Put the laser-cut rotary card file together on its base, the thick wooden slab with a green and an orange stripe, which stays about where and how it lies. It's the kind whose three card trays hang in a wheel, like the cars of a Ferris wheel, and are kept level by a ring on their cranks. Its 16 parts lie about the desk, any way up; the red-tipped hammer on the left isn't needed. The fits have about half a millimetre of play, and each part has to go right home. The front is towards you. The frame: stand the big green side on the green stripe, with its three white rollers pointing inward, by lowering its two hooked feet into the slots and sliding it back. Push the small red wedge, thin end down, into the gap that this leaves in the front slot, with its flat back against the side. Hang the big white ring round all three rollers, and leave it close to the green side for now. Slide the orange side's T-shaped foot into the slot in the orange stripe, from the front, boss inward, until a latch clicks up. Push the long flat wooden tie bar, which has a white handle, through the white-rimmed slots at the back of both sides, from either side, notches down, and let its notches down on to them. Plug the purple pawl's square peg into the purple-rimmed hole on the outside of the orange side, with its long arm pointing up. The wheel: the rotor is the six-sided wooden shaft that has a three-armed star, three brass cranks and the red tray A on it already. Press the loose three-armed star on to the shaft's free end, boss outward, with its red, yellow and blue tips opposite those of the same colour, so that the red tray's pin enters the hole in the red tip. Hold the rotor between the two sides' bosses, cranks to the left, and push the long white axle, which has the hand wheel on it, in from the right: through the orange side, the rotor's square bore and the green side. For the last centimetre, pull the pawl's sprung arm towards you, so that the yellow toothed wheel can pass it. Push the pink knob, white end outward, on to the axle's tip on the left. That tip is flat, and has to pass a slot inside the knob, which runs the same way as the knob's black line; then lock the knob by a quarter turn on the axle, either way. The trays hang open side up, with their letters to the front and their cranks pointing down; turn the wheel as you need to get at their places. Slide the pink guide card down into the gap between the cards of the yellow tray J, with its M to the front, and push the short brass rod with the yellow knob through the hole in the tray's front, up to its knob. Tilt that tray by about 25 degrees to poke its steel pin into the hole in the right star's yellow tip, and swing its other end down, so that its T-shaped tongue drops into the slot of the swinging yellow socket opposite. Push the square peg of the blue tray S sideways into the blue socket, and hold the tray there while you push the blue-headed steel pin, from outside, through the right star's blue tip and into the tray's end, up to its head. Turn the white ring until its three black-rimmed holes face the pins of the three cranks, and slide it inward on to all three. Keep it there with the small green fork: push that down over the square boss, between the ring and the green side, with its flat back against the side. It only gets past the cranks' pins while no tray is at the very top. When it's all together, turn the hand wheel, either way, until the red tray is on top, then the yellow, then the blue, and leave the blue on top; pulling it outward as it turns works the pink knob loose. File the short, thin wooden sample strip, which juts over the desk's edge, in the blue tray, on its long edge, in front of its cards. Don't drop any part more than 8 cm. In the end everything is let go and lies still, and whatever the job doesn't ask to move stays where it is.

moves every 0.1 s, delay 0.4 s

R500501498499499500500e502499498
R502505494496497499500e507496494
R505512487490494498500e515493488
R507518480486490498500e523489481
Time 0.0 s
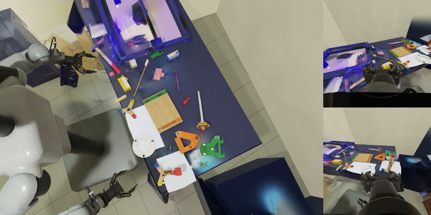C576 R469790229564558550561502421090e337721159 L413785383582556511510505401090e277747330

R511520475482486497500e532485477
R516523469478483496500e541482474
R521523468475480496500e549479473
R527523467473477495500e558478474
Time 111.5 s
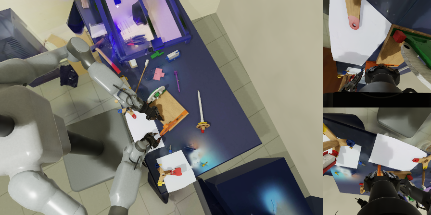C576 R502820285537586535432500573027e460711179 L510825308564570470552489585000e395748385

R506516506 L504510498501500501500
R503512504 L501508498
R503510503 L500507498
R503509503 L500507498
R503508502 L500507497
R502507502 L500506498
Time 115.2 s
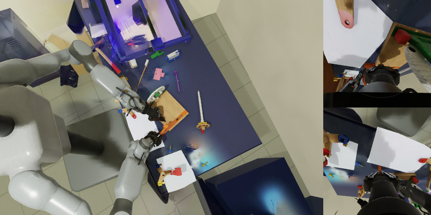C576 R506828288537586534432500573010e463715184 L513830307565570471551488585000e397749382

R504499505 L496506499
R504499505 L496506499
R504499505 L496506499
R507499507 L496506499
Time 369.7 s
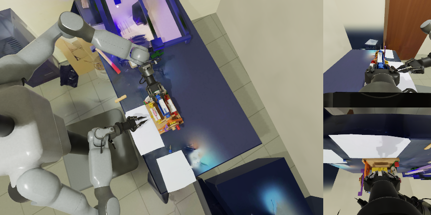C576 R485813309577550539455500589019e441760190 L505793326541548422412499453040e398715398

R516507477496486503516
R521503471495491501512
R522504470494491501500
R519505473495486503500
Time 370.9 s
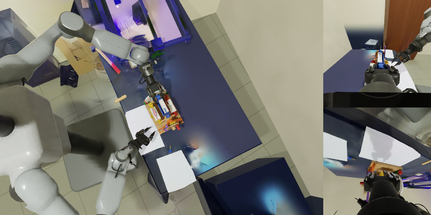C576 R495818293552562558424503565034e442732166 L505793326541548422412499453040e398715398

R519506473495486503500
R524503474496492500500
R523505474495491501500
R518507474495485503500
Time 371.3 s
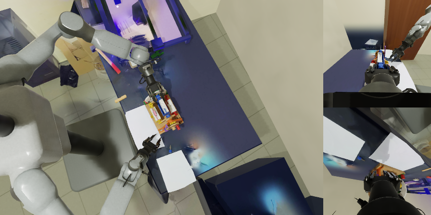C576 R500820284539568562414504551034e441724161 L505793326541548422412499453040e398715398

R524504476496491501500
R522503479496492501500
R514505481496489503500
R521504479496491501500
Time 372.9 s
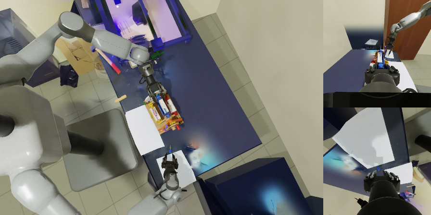C576 R517826259502580560400499505034e450721169 L505793326541548422412499453040e398715398

hold
hold
hold
hold
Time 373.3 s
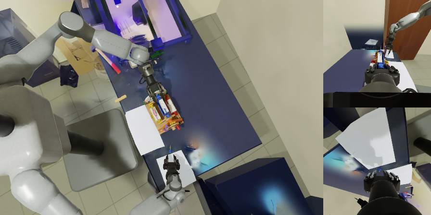C576 R519827257500580559400498502034e452722171 L505793326541548422412499453040e398715398

R500506505
R500512508499499499500
R498514509
R497512508
R498508505
R499507504
R500506503
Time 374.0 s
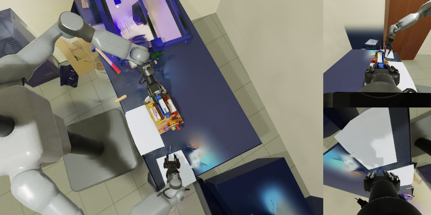C576 R519830260500581559400499501034e453723172 L505793326541548422412499453040e398715398

R499507504
R499507504
R499507504
R499506504
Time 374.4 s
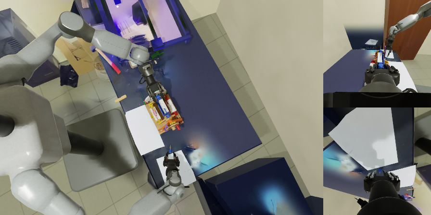C576 R519832262500581559400499501034e454724174 L505793326541548422412499453040e398715398

R499504502500500500466
R499502501500500500466
R500501499500500500477
R500501499500500501484
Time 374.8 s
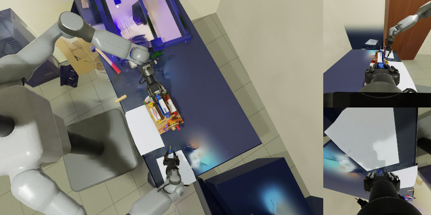C576 R519834263500581559400499501034e454725175 L505793326541548422412499453040e398715398

R500501500500500501484
R500501500500500500484
hold
hold
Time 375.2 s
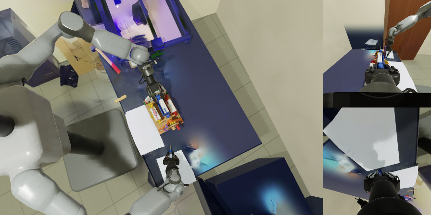C576 R519835263500581559400499501017e454726176 L505793326541548422412499453040e398715398

hold
hold
R499486500
R499471501
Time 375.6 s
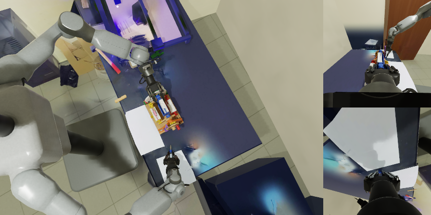C576 R519835264500581559400499501017e455725176 L505793326541548422412499453040e398715398

R503453508501498499490
R505445513503495499490
R506442517503494498490
R507443517503494498490
R506441519503494499490
R507442517503494498490
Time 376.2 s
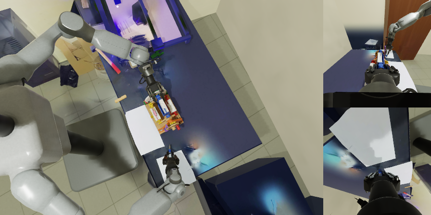C576 R517821265496581559400497497017e454721173 L505793326541548422412499453040e398715398

R506442519503494498490
R504443519503494499490
R505444525504492498490
R506447528504490498490
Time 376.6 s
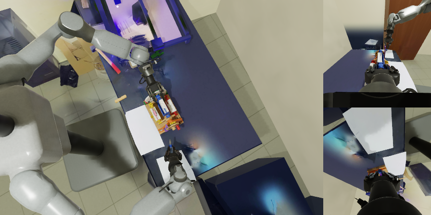C576 R518803270492579560401497490017e455715173 L505793326541548422412499453040e398715398

R506473533504488498490e522490531
R506496535505487498490e523496537
R501510529503489500490
R502511523502492500490
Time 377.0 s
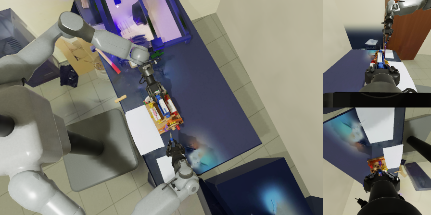C576 R518781278484577562403498477017e460711178 L505793326541548422412499453040e398715398

R502511518502494500490
R501511514501496501490
R501509511501497501490
R501506510502497500490
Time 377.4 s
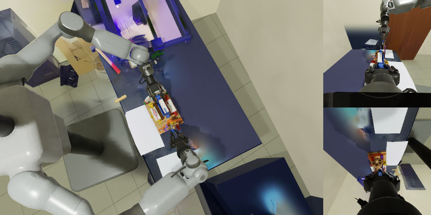C576 R520781288477574563407502464017e466710188 L505793326541548422412499453040e398715398

R500505508501497500490e505496511
R500503507e504494510
R502502506500498499490
R503500507
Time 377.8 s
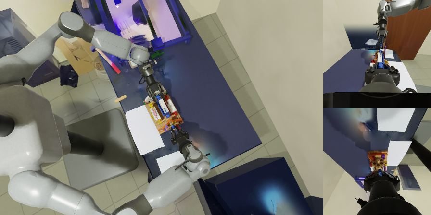C576 R520786293472573563409502458017e469712196 L505793326541548422412499453040e398715398

R502502506501498500490
R500502505
R500500504
R500498502
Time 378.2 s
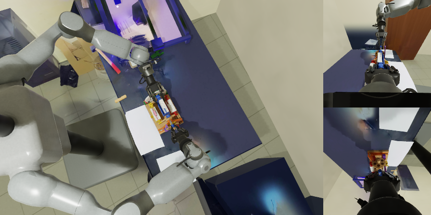C576 R520788295471573562411502455017e470711199 L505793326541548422412499453040e398715398

R501497501
R501497502
R501498501
R501498501
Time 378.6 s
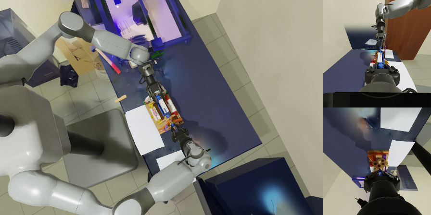C576 R520789296470573562411502454017e471712201 L505793326541548422412499453040e398715398

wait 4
R498500504501500500490 L500500501
R496500507 L499500503
R494501510 L499500503
R493501510 L500500503
R494501508
R496501505
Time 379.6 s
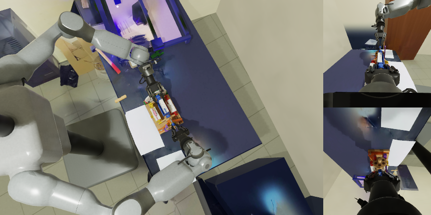C576 R520788297470572563411503454017e471712201 L505793326540548422412499453040e398715398

R497501504e501494502
R497501504e502493502
R497501503
R498501503499499502490
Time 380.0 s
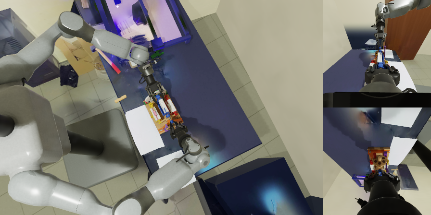C576 R518788301470572563411503454017e471712201 L505793326540548422411499454040e398715398

R498501503498499505490
R499501504502500497490
R499501504506500489490
R496500500501500499490e499493494
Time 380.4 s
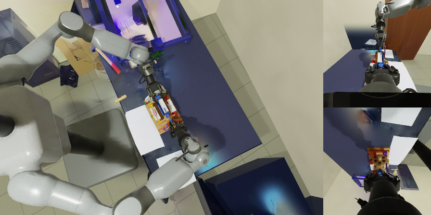C576 R518788302469572563411502454017e471710202 L505793326540548422411499453040e398715398

R497500497494501511490e507495524
R501501502496500504490
R500501506502499495490
R498501502502500496490
